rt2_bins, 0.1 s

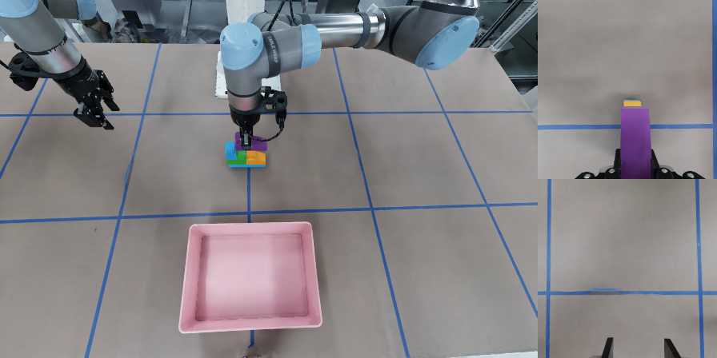R 376 -369 194, -1 0 -100, -100 2 1, 60. L 422 -7 132, 0 0 -100, 100 -2 0, 32. Camera 807 6 707, -41 7 -91, 6 100 5

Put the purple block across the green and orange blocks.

0 128 128 128 128 128 128 81 128 127 125 128 128 128 255
